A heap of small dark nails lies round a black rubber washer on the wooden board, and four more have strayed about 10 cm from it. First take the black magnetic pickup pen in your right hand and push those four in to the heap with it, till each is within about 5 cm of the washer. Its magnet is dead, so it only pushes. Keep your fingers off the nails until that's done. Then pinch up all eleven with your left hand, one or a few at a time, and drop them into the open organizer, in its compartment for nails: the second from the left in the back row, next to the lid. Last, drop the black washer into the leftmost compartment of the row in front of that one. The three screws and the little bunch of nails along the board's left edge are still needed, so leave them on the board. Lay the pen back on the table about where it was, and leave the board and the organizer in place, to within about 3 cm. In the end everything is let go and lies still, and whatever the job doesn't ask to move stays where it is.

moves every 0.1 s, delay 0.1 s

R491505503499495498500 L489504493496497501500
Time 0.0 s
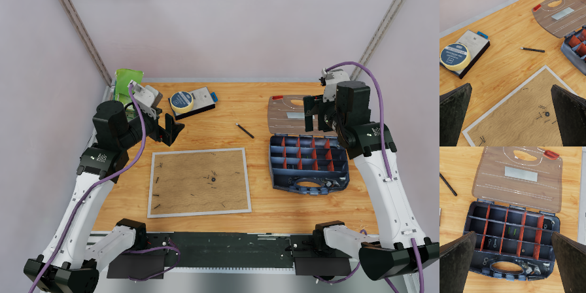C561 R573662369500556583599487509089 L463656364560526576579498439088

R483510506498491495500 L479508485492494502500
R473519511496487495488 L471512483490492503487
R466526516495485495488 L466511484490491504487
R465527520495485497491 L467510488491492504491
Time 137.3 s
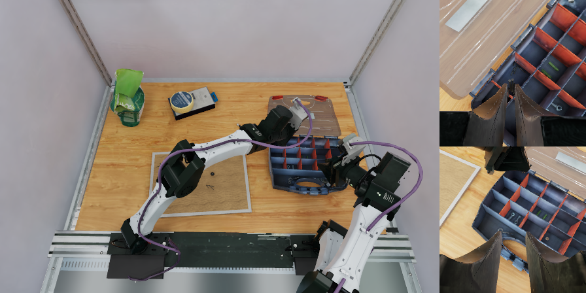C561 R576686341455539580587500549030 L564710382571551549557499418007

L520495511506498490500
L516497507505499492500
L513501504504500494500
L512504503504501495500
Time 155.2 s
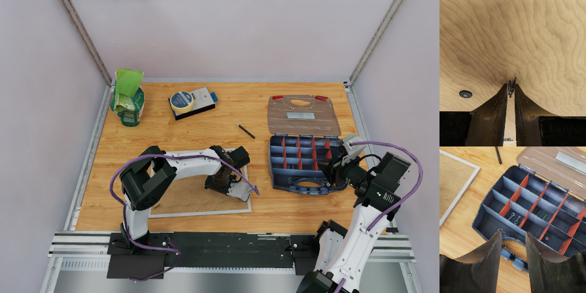C561 R576686341455539580587500549030 L489739339499600498462497408006

L503504503501500498495
L503504502501500498495
L504504503501500498506
L504504503
L504504503
L504504503
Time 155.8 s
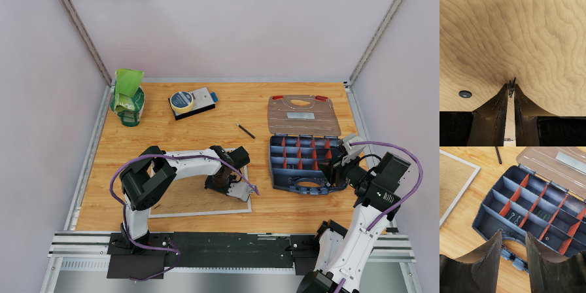C561 R576686341455539580587500549030 L489739339499600497462497408006

L504504503
L504504503
L504504503
L504504503
L504500503
L504497503
L504493504501500497500
L504488504501500497500
L504482504501500497500
L505477503501500497500
L505477503501500497500
L508478506503500496500
L510480508504500495500
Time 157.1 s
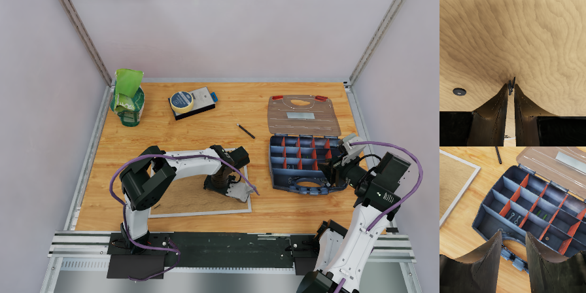C561 R576686341455539580587500549030 L487738337497600495462494408006

L510482508504499495500
L511482509504499494500
L511482509504499494500
L511483509504499494500
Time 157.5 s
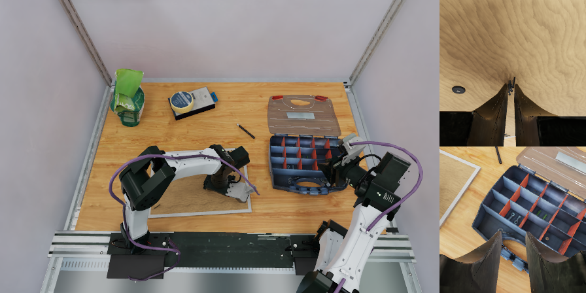C561 R576686341455539580587500549030 L487737337496600495462494408006

L511483509504499494500
L511483509504499494500
L511483509504499494500
L511483509504499494500
L510484508504500494500
L507489505503500496500
L502496502
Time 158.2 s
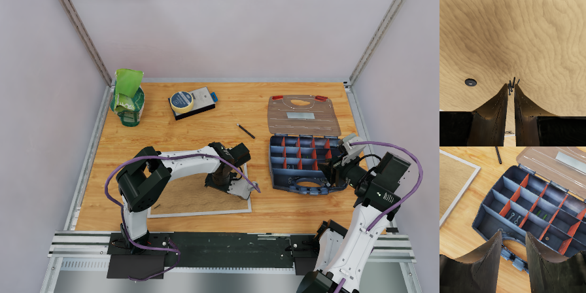C561 R576686341455539580587500549030 L490733339501600498462499408006

hold
L500502500
L500502500
L500502500
L500502501
L500502500
L500502500
L500502500
L500502501
L500502501
L500502501
L496484502498494500500
L493465503497488499500
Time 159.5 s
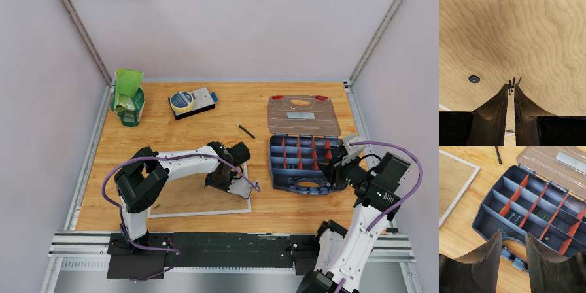C561 R576686341455539580587500549030 L490732339502600499462500408006

L506460509498485493500
L516462515500484488500
L518475513500486489500
L525488515501488488500
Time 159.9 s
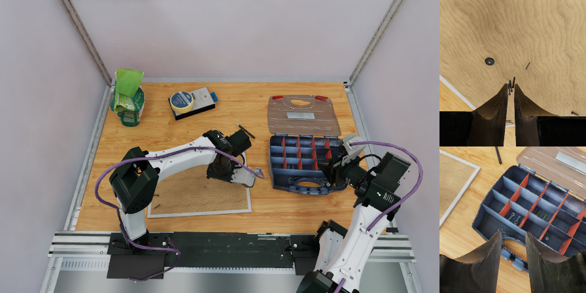C561 R576686341455539580587500549030 L494721343510599500471503404006

L530495519502488486500
L531499521503489486500
L537500526503487483500
L543500530502485481500
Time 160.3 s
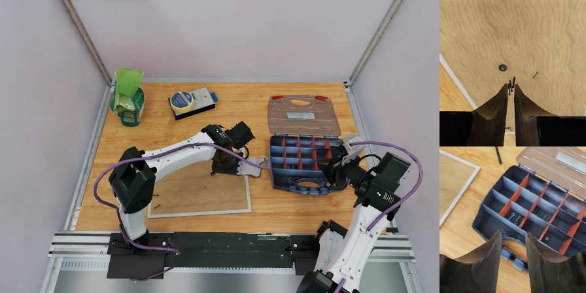C561 R576686341455539580587500549030 L500716346521598503480507402006

L539502527501487483500
L543501529502486482500
L545500529502485481500
L541499527502486483500
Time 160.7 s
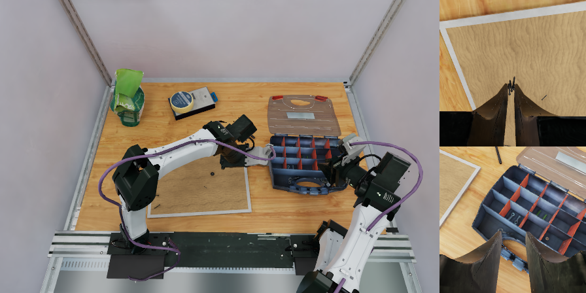C561 R576686341455539580587500549030 L510715351534594508492511401006

L545498528502486481500
L548497527502486480500
L545498525502488482500
L549497527503487481500
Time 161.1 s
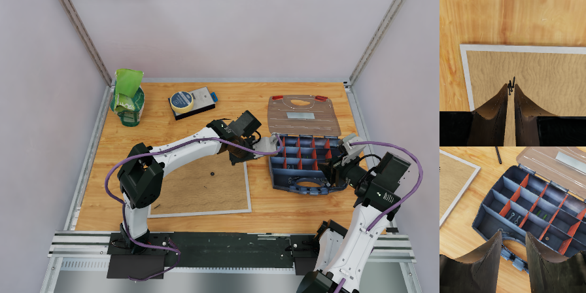C561 R576686341455539580587500549030 L520713356546588514506512401006

L552495528505486480500
L546496525505487482500
L548494528505486481500
L550492530505485480500
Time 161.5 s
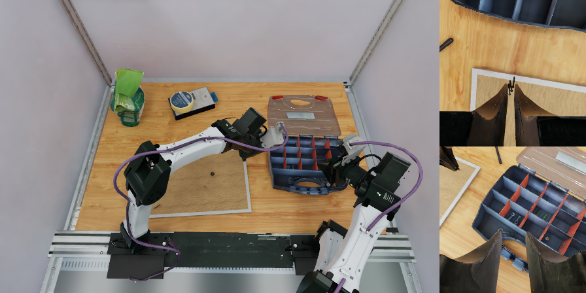C561 R576686341455539580587500549030 L529713362555581520519512402006

L545492529505486482500
L546491531505485480500
L547490532505484479500
L543490530506485480500
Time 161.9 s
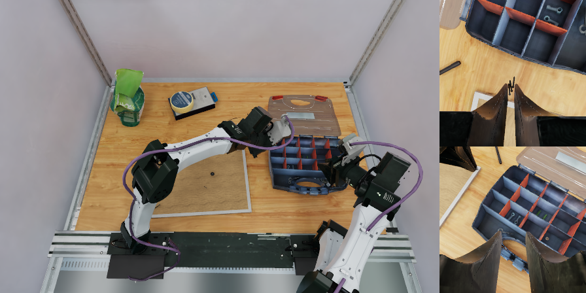C561 R576686341455539580587500549030 L539711367563572528531510405006

L546489532506484479500
L547488532506483478500
L543488530506485480500
L545488532506484478500
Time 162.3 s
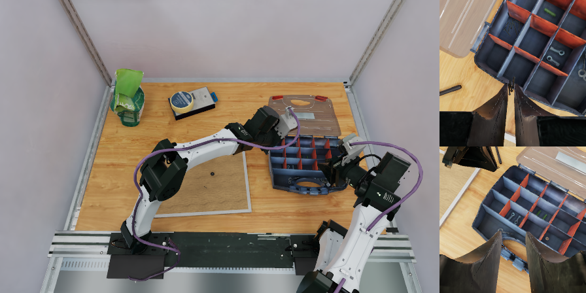C561 R576686341455539580587500549030 L550710372569562537543506410006

L546488532506483477500
L539487530506485479500
L532502524503487485500
L522513518501490492500
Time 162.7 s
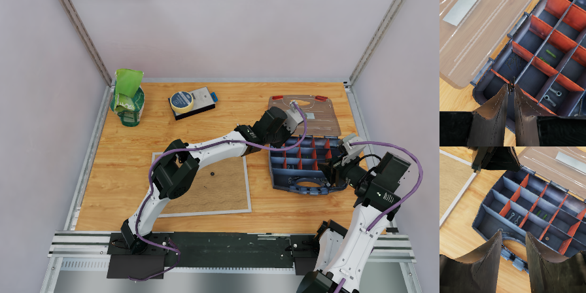C561 R576686341455539580587500549030 L560709378573552546553501415006

L518516516500491495500
L520512517503493493500
L520507517505495491500
L522501518507496490500
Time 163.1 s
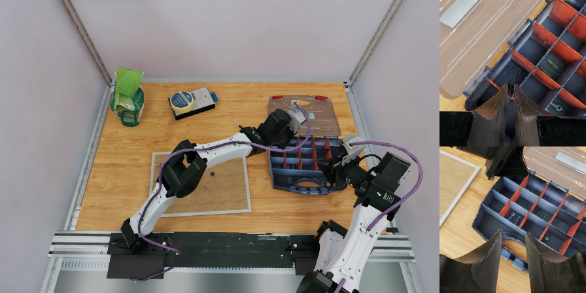C561 R576686341455539580587500549030 L564714380571551548557498418006

L522496518508496489500
L518495514507497491500
L513498510506498493500
L510501506505499495500
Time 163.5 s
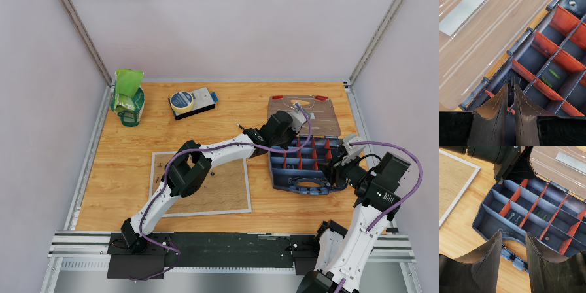C561 R576686341455539580587500549030 L567715382573548549557498418006

L509504505505500496500
L508507503505501497500
L507508503504501497500
L507508503504501497500
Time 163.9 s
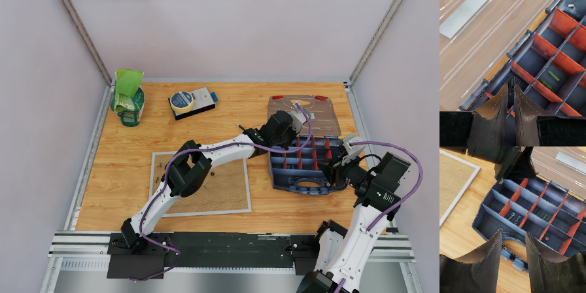C561 R576686341455539580587500549030 L567715383573547550557498418006

L507509503504500497500
L506509503504500497500
L506509503504500498500
L506510503504500498500
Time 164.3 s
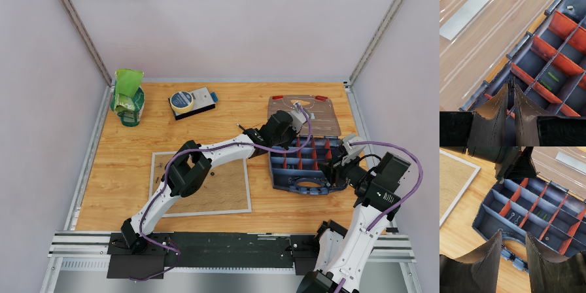C561 R576686341455539580587500549030 L568714383574546550557498418006

L505510503503500498500
L505511503503500498500
L505510503503500498500
L505510503503500498500
L505511503503500498500
L505510503503500498500
L505510503503500498500
L505510503503500498500
L505510503503500498500
L505511503503500498500
L505510503503500498500
L504509502
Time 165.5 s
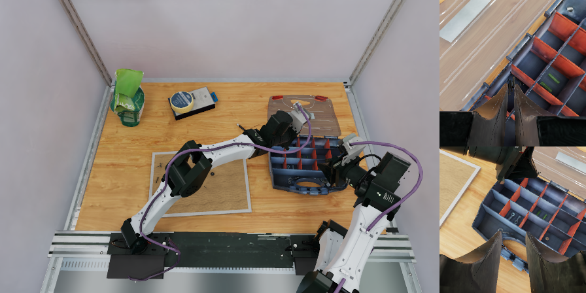C561 R576686341455539580587500549030 L568715383574545550556499417006

L504504502
L504501502502500498500
L504501502502500498500
L503501502502500498500
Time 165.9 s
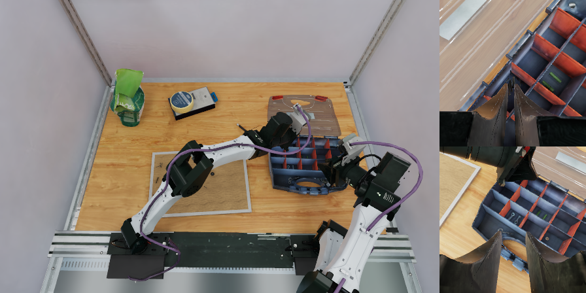C561 R576686341455539580587500549030 L568717383574546550556499417006

L503501502502500498500
L503501502502500498500
L504501502502500498500
L503501502502499498500
L503501501
L502502501
L502502501
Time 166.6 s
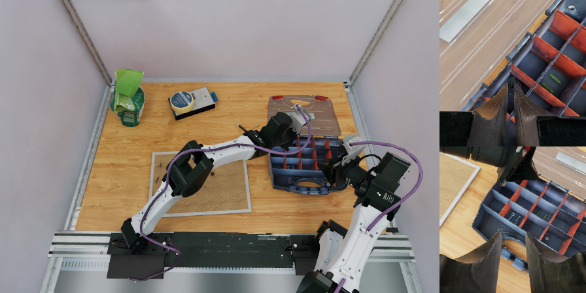C561 R576686341455539580587500549030 L569716383574544550556499417006

L501503502
L501502502
L501502502
L501502502501499499514
L501502502501499499513
L501503502501499499511
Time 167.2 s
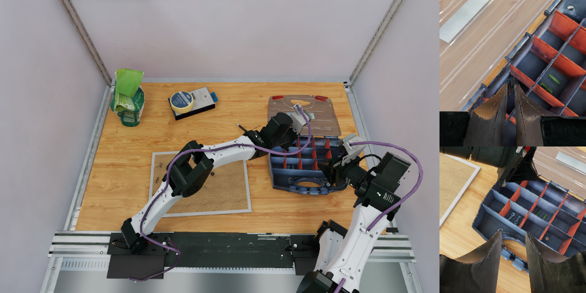C561 R576686341455539580587500549030 L569716383575544550556499417013

L501503502
L501503502
L501503502
L486503502499500504500
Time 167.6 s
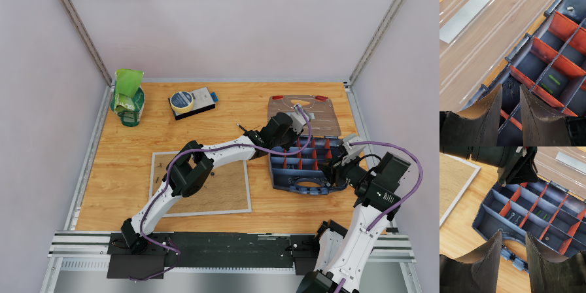C561 R576686341455539580587500549030 L569716383575544550556499417018

L470503502496500509500
L470503502496500509500
L463491493497504511500
L459473491500507510500
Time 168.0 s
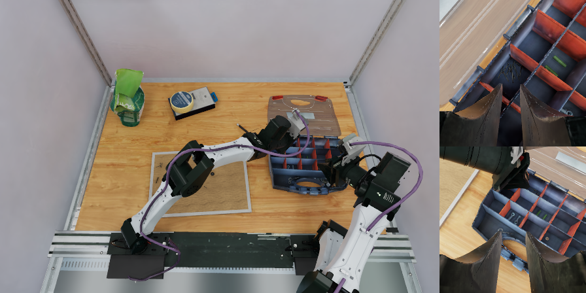C561 R576686341455539580587500549030 L565723381571553546554500416018

L461469489500508509500
L460469487500510510500
L459474484500512511500
L458483481499512513500
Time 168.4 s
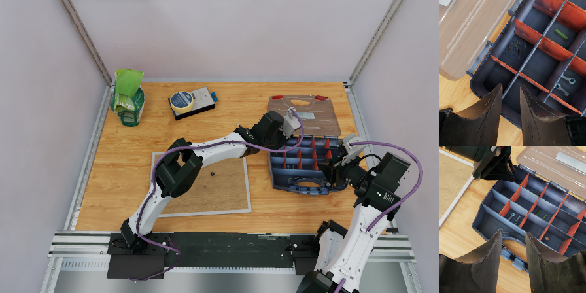C561 R576686341455539580587500549030 L555718377570560540547505412018

L454487478499513515500
L453486478499514515500
L455487479499513514500
L453488479498514514500
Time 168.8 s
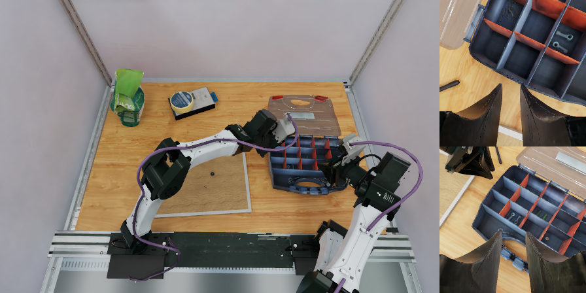C561 R576686341455539580587500549030 L544717371565570531534509407018

L452489478498514514500
L454493478498513514500
L452495476497514515500
L451496475497514515500
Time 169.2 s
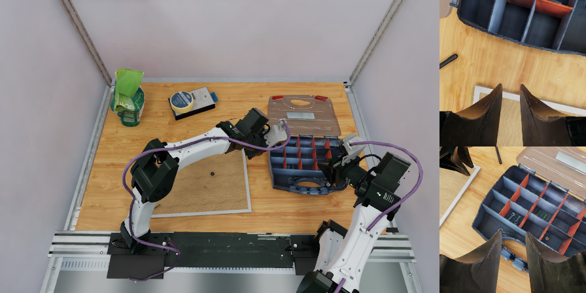C561 R576686341455539580587500549030 L533715365559578522521512403018

L455496477497513514500
L451498478498512516500
L449499480499512517500
L452500483500511516500
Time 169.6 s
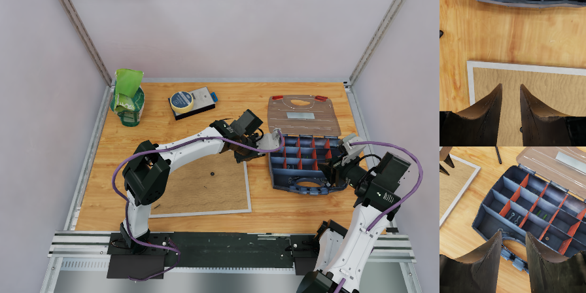C561 R576686341455539580587500549030 L523716359550586514506512401018

L449502481500512517500
L448503481500512518500
L452503482499511516500
L452503477499513517500
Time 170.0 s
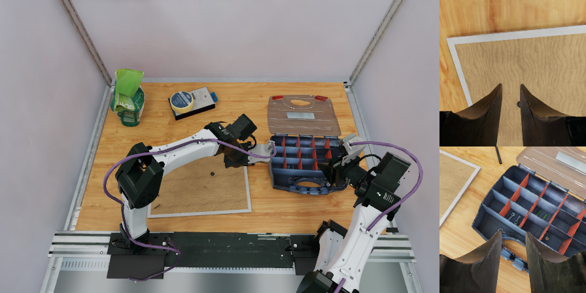C561 R576686341455539580587500549030 L512718353539592507491511401018

L453504473499515518500
L460502477499513515500
L458502477499513516500
L455503478499514516500
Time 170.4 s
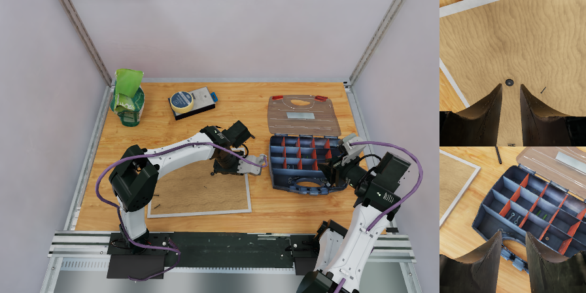C561 R576686341455539580587500549030 L501721348527596502478508403018

L456503478499513516500
L452504477499514518500
L452503478500514518500
L454503479499513517500
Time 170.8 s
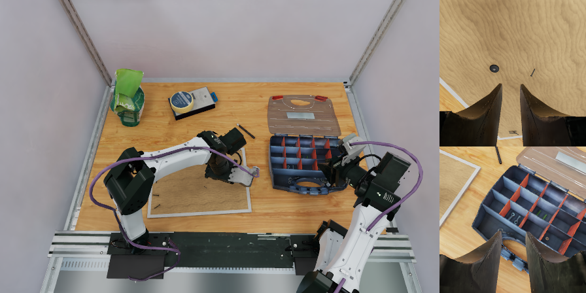C561 R576686341455539580587500549030 L492724343515599499465504406018

L463508484500511515500
L474512492500509512500
L481515495501508511500
L486515498501506509500
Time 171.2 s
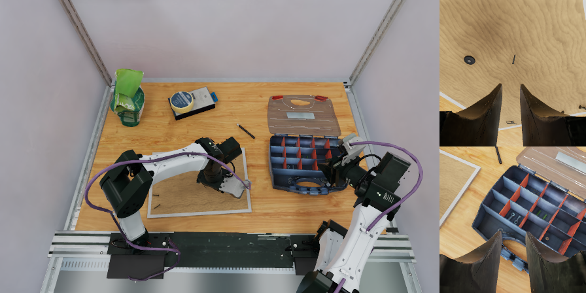C561 R576686341455539580587500549030 L484727339504600497456500410018

L489516499501505508500
L489515498500504507500
L492512498500503505500
L496507498500502503500
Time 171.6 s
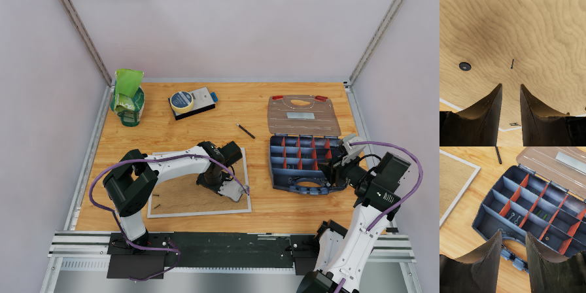C561 R576686341455539580587500549030 L483731339501600499452499412018

L499505498499501501500
L500505498499501500500
L498505497
L496505495497500502500
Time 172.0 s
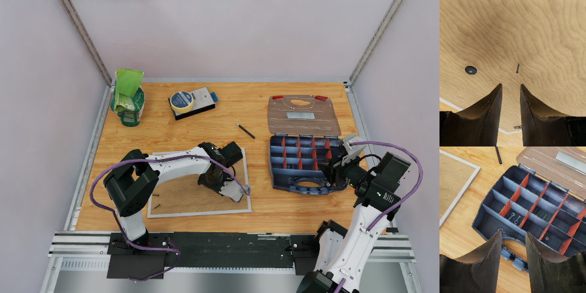C561 R576686341455539580587500549030 L485731340504600501451502413018

L494505494497500503500
L493505493496500503500
L493505493496500503500
L492504492496500503500
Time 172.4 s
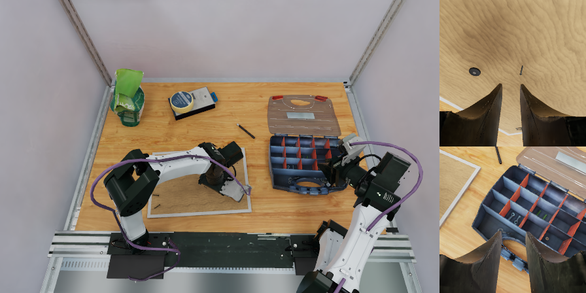C561 R576686341455539580587500549030 L486732341505600501450503413018

L492504492496500504500
L492504493496500504500
L492504493496500504500
L492504493496500504500
L492503493497500503500
L492503493497500503500
L493503493497500503500
L493503493497500503500
L493502493497500503500
L493503493497500503500
L493503493497500503500
L493503493497500503500
L493502493497500503500
L493503493497500503500
L493502493497500503500
L493502493497500503500
L493503493497500503500
L493502493497500503500
L493502493497500503500
L493502493497500503500
L493502494497500503500
L493502494497500503500
L493502494497500503500
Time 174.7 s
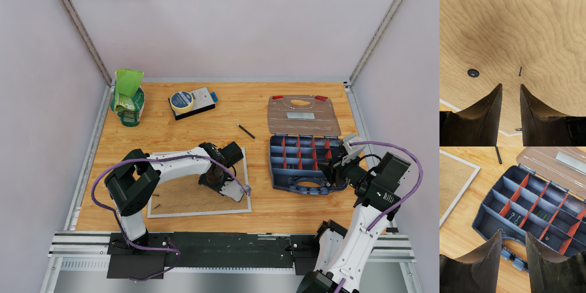C561 R576686341455539580587500549030 L486732340504600500450502413018

L494502495498500503500
L494502495498500503500
L494502495498500503500
L494502495498500502500
L494502495498500502500
L494502495498500502500
L496501496
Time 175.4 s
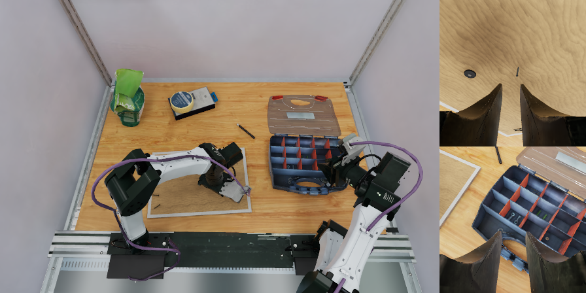C561 R576686341455539580587500549030 L485733340503600500450501413018

L496500497
L496500497
L496503497498498502500
L497507496498496502500
L498510496499496502500
L498512497499496502500
L500508499500499500500
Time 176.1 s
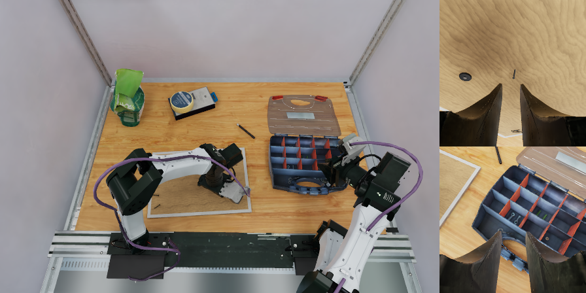C561 R576686341455539580587500549030 L484734339501600498451499413018

L502505501500502499500
L503505502
L503507502
L502510502
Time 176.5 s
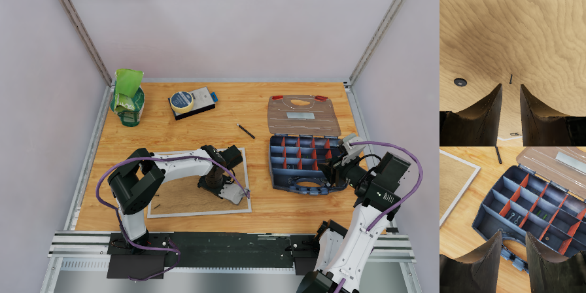C561 R576686341455539580587500549030 L484736338501600497451498413018

L502509501
L500509500
L500507500
L500506500
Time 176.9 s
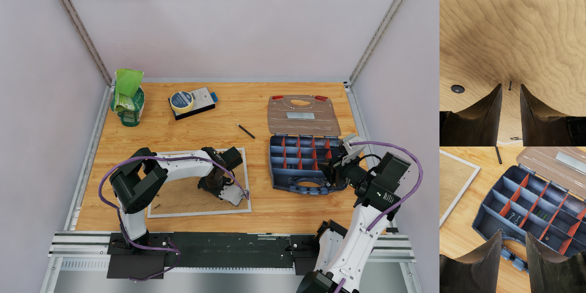C561 R576686341455539580587500549030 L484738338501600497450498413018

L500504500
L500504500
L499504499
L499504499
L499504499
L499504499
L499504499
L499504499
L499504499500500500495
L499504499500500500495
L499504499500500500492
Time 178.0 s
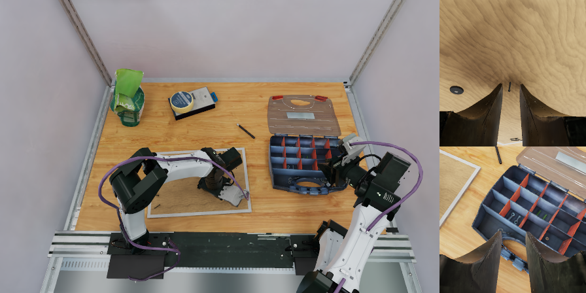C561 R576686341455539580587500549030 L484739338501600497450498413016

L499504499500500500494
L499504500500500500494
L500504500501499499495
L500504500501499499495
